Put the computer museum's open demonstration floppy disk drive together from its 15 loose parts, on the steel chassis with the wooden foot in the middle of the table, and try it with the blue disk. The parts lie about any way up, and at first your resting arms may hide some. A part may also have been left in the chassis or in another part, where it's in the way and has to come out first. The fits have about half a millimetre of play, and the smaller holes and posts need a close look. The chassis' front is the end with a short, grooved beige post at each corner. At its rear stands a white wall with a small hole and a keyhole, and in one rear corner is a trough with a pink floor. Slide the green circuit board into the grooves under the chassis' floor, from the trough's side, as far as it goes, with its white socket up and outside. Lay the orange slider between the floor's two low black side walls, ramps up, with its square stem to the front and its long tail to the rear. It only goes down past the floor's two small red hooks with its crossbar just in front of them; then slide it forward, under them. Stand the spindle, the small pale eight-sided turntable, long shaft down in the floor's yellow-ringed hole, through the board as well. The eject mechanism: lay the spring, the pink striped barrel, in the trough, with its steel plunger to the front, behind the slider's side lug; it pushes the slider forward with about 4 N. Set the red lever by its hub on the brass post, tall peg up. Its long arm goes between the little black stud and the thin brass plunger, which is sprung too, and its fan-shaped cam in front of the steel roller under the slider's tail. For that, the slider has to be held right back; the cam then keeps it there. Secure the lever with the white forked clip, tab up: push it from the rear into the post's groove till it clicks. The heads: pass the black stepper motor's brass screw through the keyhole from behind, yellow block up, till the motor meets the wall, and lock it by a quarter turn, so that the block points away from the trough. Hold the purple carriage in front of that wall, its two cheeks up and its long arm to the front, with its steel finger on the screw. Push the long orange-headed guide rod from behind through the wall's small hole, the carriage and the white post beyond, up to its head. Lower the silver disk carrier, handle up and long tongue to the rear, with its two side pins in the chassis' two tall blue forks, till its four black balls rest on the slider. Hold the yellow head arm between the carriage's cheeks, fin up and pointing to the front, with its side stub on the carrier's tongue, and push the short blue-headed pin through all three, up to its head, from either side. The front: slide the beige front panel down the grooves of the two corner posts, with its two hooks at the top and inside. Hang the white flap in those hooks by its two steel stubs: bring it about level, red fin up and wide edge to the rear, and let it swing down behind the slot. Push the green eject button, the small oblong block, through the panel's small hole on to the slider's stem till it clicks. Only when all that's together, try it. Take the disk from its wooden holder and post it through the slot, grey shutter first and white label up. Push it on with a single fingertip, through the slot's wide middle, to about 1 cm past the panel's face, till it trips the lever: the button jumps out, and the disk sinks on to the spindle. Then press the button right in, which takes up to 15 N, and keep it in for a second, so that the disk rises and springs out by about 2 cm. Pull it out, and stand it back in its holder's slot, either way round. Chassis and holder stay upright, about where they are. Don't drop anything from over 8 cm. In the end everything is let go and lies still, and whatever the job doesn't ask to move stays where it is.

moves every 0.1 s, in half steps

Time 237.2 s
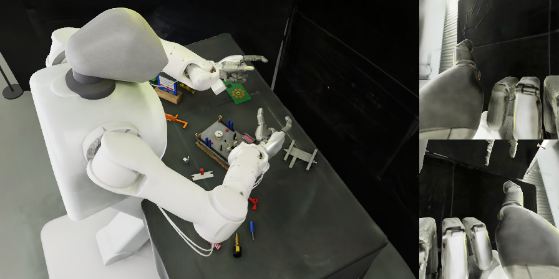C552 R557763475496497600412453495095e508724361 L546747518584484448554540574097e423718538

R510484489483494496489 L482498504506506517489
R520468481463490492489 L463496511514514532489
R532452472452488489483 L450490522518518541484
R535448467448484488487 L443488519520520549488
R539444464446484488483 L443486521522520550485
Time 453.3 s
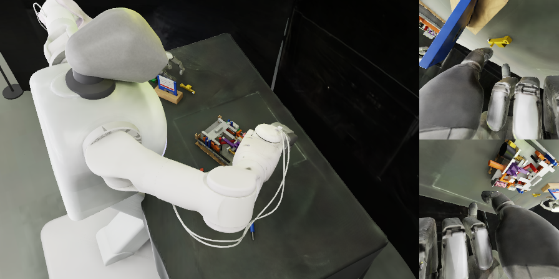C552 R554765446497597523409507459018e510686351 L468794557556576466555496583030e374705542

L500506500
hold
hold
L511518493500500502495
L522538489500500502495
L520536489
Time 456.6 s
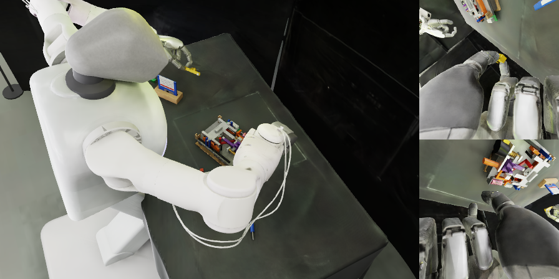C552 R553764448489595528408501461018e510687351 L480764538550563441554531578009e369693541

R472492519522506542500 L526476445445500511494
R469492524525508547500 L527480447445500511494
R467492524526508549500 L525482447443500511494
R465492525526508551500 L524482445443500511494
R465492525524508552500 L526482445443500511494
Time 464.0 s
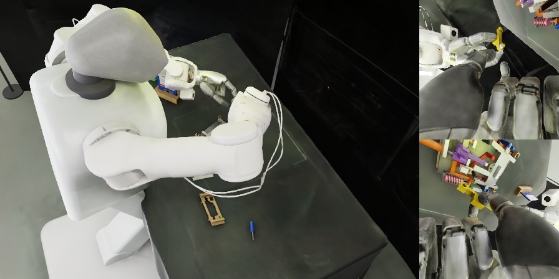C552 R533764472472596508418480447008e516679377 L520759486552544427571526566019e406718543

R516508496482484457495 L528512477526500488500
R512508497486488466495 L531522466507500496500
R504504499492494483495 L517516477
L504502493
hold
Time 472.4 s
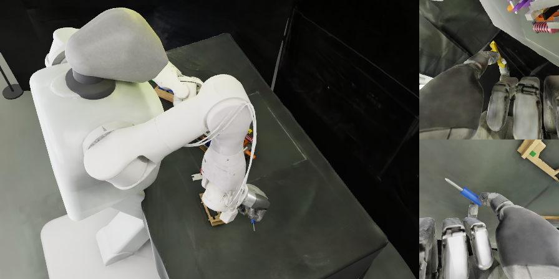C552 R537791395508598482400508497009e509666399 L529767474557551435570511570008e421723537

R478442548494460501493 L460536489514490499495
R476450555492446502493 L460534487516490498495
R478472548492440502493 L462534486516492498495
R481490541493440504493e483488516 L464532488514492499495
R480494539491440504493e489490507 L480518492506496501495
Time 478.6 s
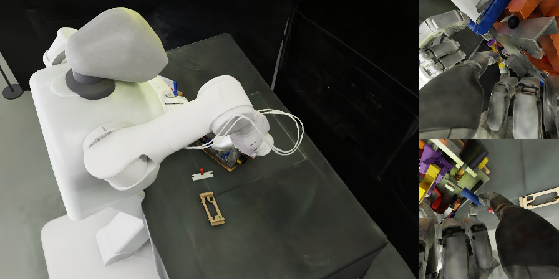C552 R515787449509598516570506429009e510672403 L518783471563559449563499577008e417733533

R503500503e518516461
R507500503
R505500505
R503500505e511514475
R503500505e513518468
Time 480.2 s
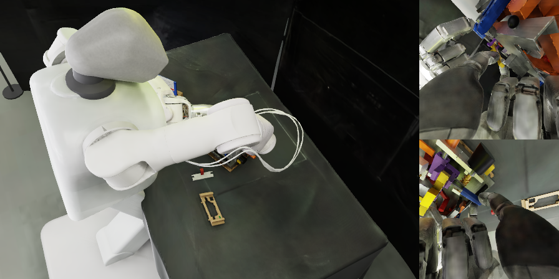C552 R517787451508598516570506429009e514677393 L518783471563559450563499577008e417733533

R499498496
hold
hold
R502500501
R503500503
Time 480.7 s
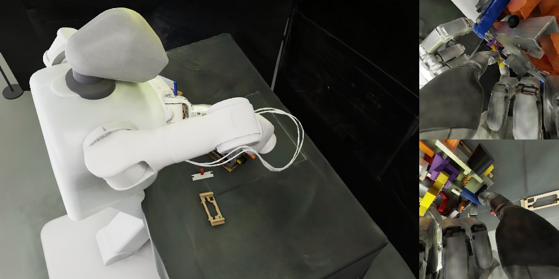C552 R517787451508598515570505429009e514677393 L518783471563559450563499577008e417733533

R503500503e504510493
R505500505e504512493
R505500503
hold
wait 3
L500500500500500502514
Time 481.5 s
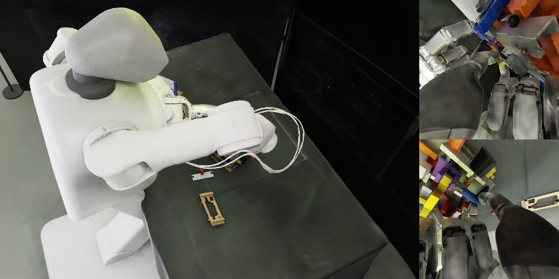C552 R518787451508598515570505429009e515678392 L518783471563559449563499577008e417733533

L500500500500500502514
L500500500500500500507
hold
hold
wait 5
R501500504
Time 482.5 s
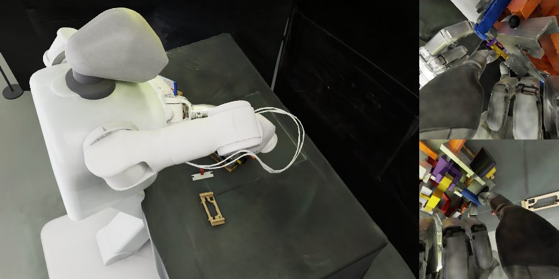C552 R518787452508598515570505429009e515678392 L518783471563559450563499577016e417733533

R503500505
R505502505
R505502505
R505500503
R500500500
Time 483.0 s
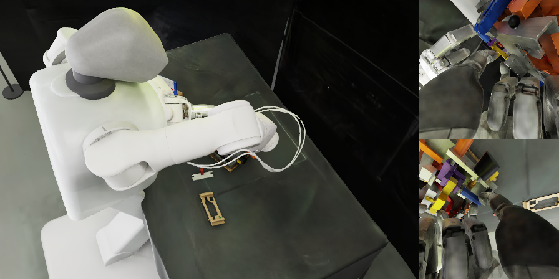C552 R519787453508598516570506429009e515679393 L518783471563559450563499577016e417733533

R500500500
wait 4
R500500498502500501493
R497502497504502501493
hold
hold
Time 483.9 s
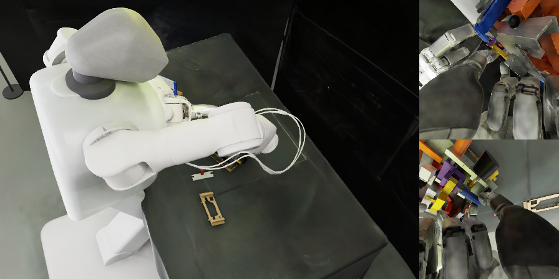C552 R519787453508598517569507428009e515679392 L518783471563559450563499577016e417733533

R502500500
R502500501
R503500503
R505500505
R500500500
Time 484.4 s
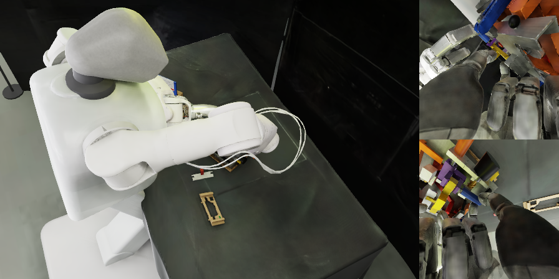C552 R519787453508598517570507429009e515680393 L518783471563559450563499577016e417733533

R500500500
hold
hold
hold
R502500500500498500514
R502500500500498500513
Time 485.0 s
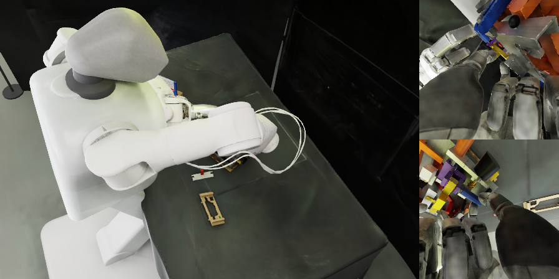C552 R519787453508598517570507429013e515679393 L518783471563559450563499577016e417733533

R500500502500500500508
hold
hold
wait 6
R499482496 L500478502
R499462494 L500454502
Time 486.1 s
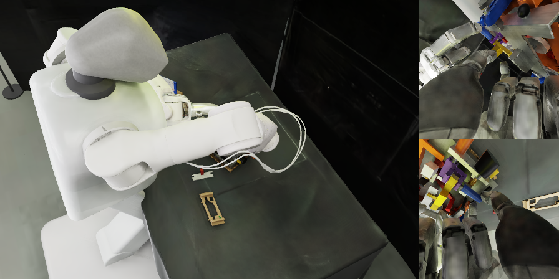C552 R519786453507598517570507429017e515678392 L518781470563559449563499577016e417732534

R502472489493496489500 L496458528501506512500
R502488483487492480500 L492470553502510524500e465458533
R501506479482490475500 L490472582501516531500e456444539
R501522477479486470500 L487478602499520539500
R503520487484488477500e479478552 L486476608499522541500
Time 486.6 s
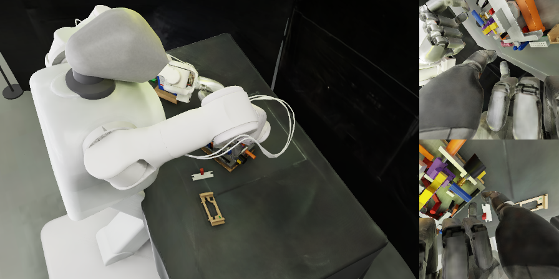C552 R519784448525597506575485436017e512670395 L515773487539572442571516569016e408719543

R505512497490494484500e479482550 L486476606501522541500
R502506501494496491500 L487476604501522541500
R502502500 L489476601499522539500
L492478580499516531500e528462504
L495484557500512525500e531468501
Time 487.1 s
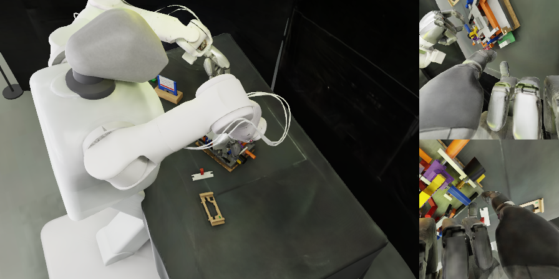C552 R520786447531595502576476439017e509668402 L511767515496579439571545554016e410706546

L499490529501508512500
L501496504
hold
hold
R502500501
R503498505
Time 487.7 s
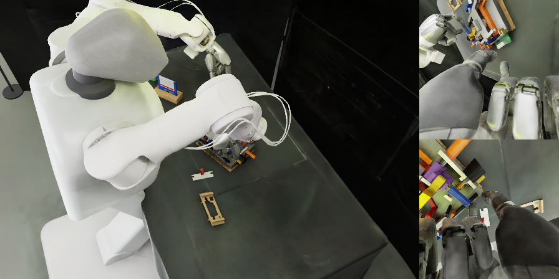C552 R520786448532595502576476439017e509668402 L511766517492579439571547552016e412705546

R503498505
R503500503
R503500503
R503498505
R504498507
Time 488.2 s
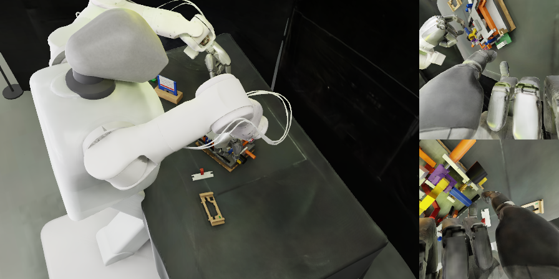C552 R521786449532595502576476439017e509668402 L511766517492579439571547552016e412705546

R503500505
R503500503
R505498505
R506498507
R500500500
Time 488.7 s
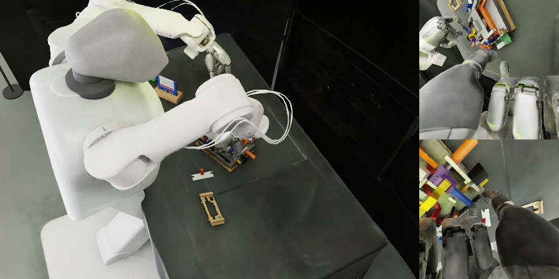C552 R522786449531595502576476440017e509669403 L511766517492579439571547552016e412705546

R500500500500500500500
hold
hold
R497500497
R492500494
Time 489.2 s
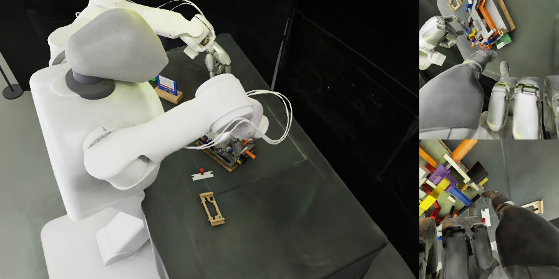C552 R521786449531595502576476440017e509669403 L511766517492579439571547552016e412705546

R491500490
R491500488
R494500493
hold
hold
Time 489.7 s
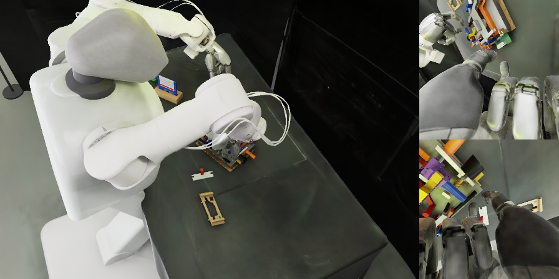C552 R519786447531595502576476440017e509667401 L511766517492579439571547552016e412705546

hold
R495478503
R489456505502502501500
R485466522512514507500
R480482538520524514500e505498485
R482496539522524515500
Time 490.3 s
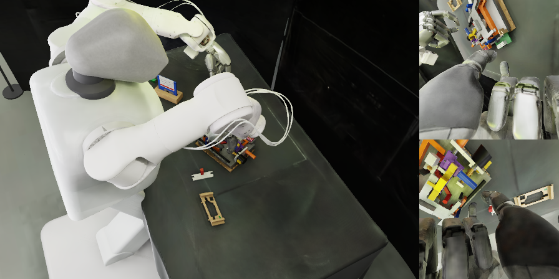C552 R516779453525597508569488429017e508664398 L511766517492579439571547552016e412705546

R486502536522522515500
R492502520510512508500
R499500504
hold
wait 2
R499504480500518508508
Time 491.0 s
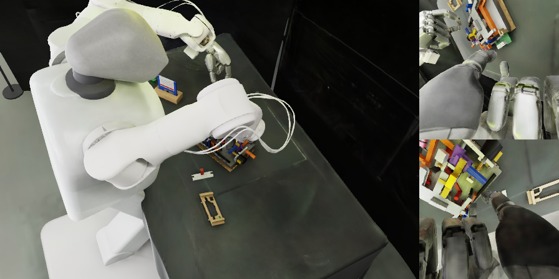C552 R514779456521597513564497423017e510666397 L511766517492579439571547552016e412705546

R499506459501536514508
R499508445500546516511
R500510438498554519509
R500510436500556518511
R500510436500554518508
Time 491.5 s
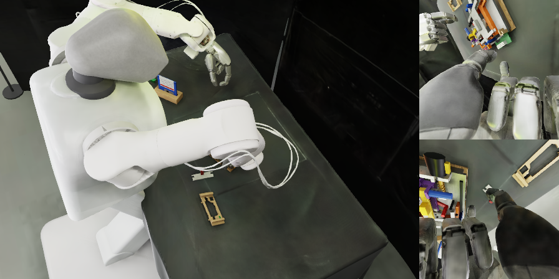C552 R514782440507600506519504402036e511666380 L511766517492579439571547552016e412705546

R500510436499554521511
R498510437501556520508
R498510437500556518511
R500510436498554519508
R500510436501554520512
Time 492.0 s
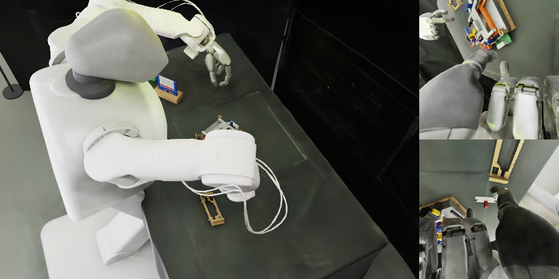C552 R514785422491599505466502406053e509668361 L511766517492579439571547552016e412705546

R498510437501556520509
R498510437498556519507e480502451
R500510436500554518500e479500456
R500510436501554520500
R498510437501554520500
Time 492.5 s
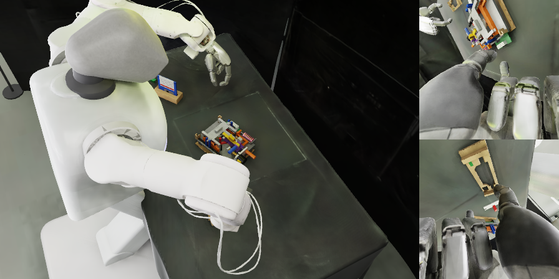C552 R513788406478597513427492433061e504669348 L511766517492579439571547552016e412705546

R498510439500552518500
R499510441500554518500
R499508451499544515500
R500504463500532510500e497490503
R500502482499516506500e505490513
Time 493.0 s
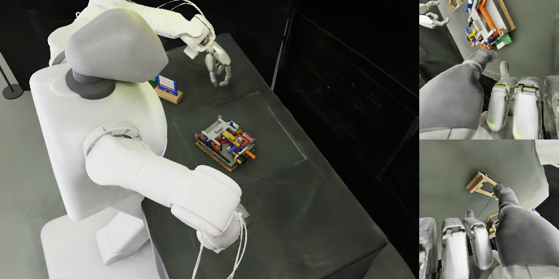C552 R513790391471592524407478471061e498669340 L511766517492579439571547552016e412705546

R499500496
hold
hold
hold
R495518503
R489536505
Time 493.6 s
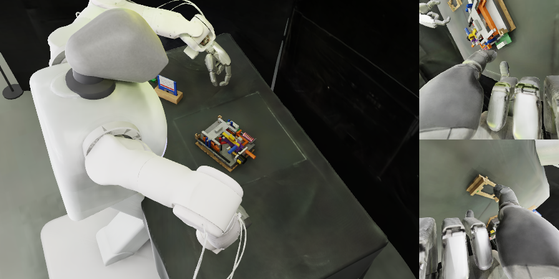C552 R512791391470592524407477471061e499670340 L511766517492579439571547552016e412705546

R487538505500500500496
R487536505
R491528504
R494518501e510516506
R496514501e508512506
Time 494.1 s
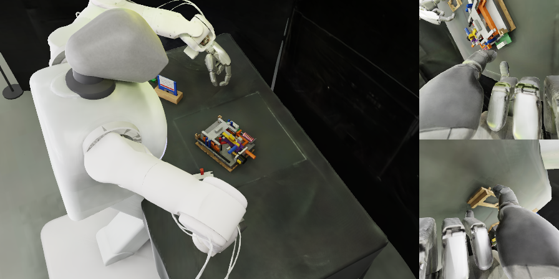C552 R509800392470592524407477471060e502679339 L511766517492579439571547552016e412705546

R497516503
R499510502500500500491
R500502500500500500491
R500502498498500500492
R500502498498500500495
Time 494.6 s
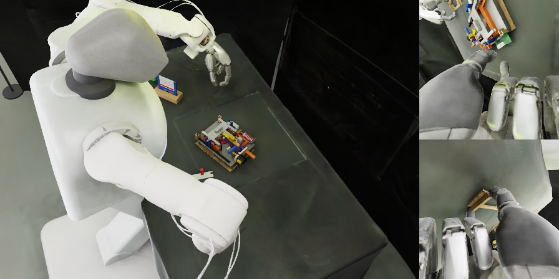C552 R509802392470592524407477471047e502681339 L511766517492579439571547552016e412705546

R500500498500500500460
R500500500500500500460
R500500500500500500460
R500500500500500500460
R500480500500500500460
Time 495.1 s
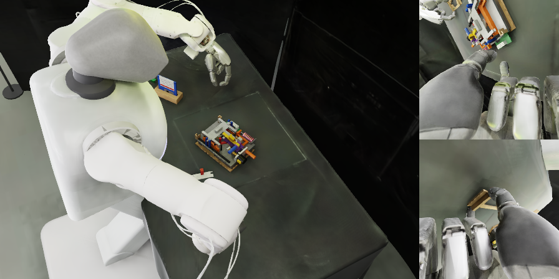C552 R509801392470592523407477471044e502680340 L511766517492579439571547552016e412705546

R500458500
R503452503
R502454501
R502474501
R502494501
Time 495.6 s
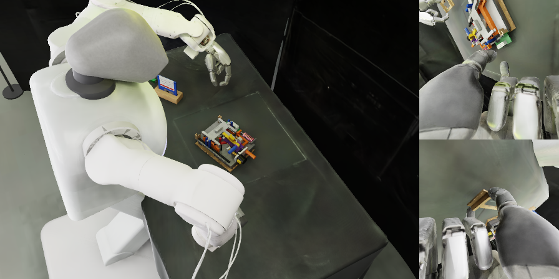C552 R509792392470592523407477471044e500670341 L511766517492579439571547552016e412705546

hold
hold
R508484533500508502490 L506492490493482506500
R515470562501516504490 L512486481486464509500
R519460582499522506490 L514482474483452514500
R522454595500526508490e510488524 L516480472481446517500
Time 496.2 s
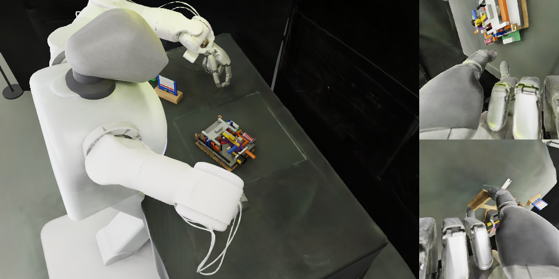C552 R512786404470591527405474482044e500669342 L513764513502573431553557562016e412704546

R523452599500526508490e516490531 L518476471481444517500
R521452598500526510490 L521470477481442517500e541384484
R521452598500526510490 L519470477483446516500
R521454598500526508490e526480568 L520472473483446516500
R521454598500526508490e524470585 L518476471481444517500
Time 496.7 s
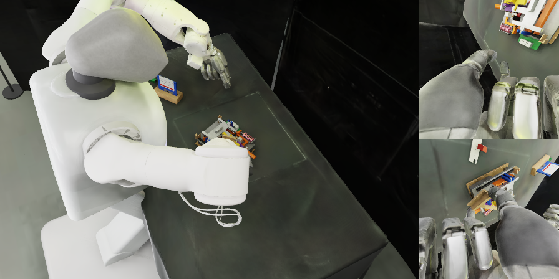C552 R519771434470588536407464510044e506665356 L519757505534560428501577564016e423678541

R523452599499524506490 L518476471481446517500
R523452599500526508490 L517478469481446517500
R521454598500526508490e506474587 L517478469481446517500
R521454598500526508490e497466595 L517478469481446515500
R523452597501524506490 L516480470479446517500
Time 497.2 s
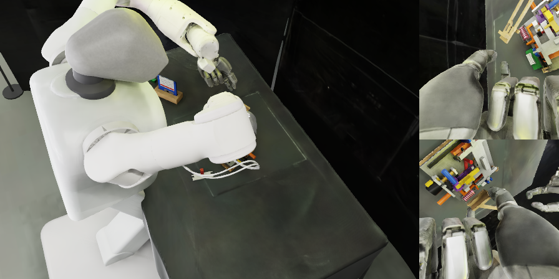C552 R525758461473586544416457533044e508659377 L524750497560555442460584537016e429673537

R516464576501520506490 L513484474483456514500e525488482
R512474559499516504490e479472569 L510488481488466511500e522480480
R507486531498508500490e483478543 L506490492495484505500
R502496508
hold
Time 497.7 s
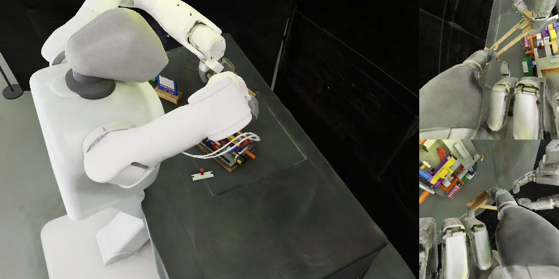C552 R527753472475585546420455540044e505656389 L526748494567555451449583522016e433672535

hold
R503496497502500501490 L494508510507518494500
R507490496504502501490 L488514519514536489500
R505492497e484478510 L486518526517546486500
Re479474523 L482520529519554485500e492460485
L480522529519554485500e496458482
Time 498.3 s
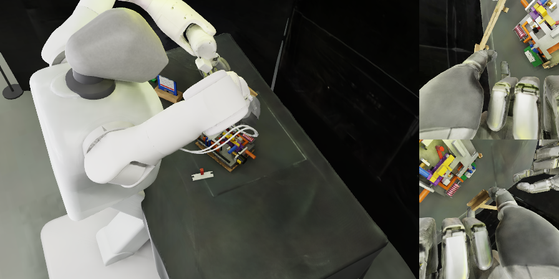C552 R529752471476584548421454540044e503652390 L522753500551556435473582550016e430666534

L484518530521554483500
Re483482523 L483520531521556483500
Re476476528 L482522529521556483500
L482522529519554483500e508490490
L483522531519554483500e510492489
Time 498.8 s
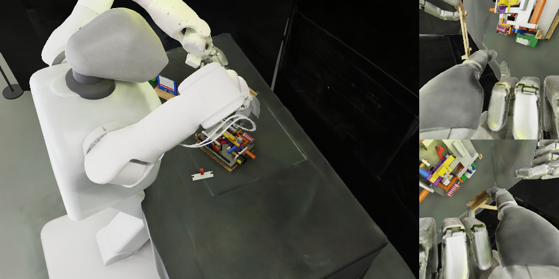C552 R528752471475584548421454540044e501650393 L517759508522564426520571568016e430664532

Re478480528 L484520528521556483500
Re473478533 L482522529521554483500
L482522529519554483500
L482524527519554485500
L485520522516544488500
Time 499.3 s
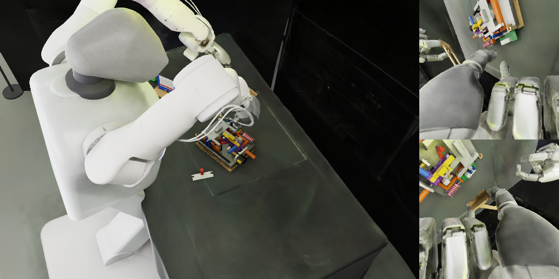C552 R528752471475585547421454540044e498648395 L513764515498575434561553559016e433665532

L490514517512534491500
Re485490516 L494508510507516494500
Re489492515
hold
hold
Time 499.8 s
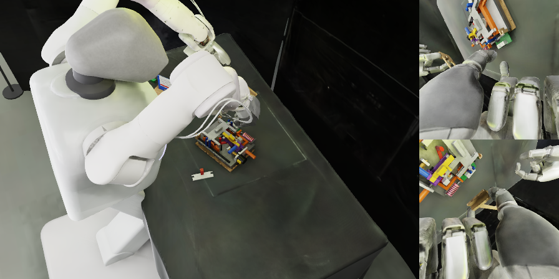C552 R528752471475584548421454540044e497647397 L511766517493579439571547553016e434666532

hold
hold
hold
hold
hold
L506492490493482506500
